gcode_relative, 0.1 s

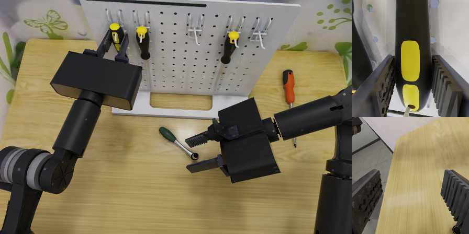R 463 -152 208, -20 87 -46, 90 -3 -44, 53. L 695 -1 246, 96 -24 -16, 25 97 1, 28. Camera 399 -104 669, 29 -3 -96, -3 -100 2

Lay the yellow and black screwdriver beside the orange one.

T1 G91 G1 X0.0 Y0.0 Z0.0 A0.0 B0.0 C0.0 S53.9
T2 G91 G1 X-5.0 Y1.2 Z1.7 A0.1 B0.0 C-0.1 S0.0
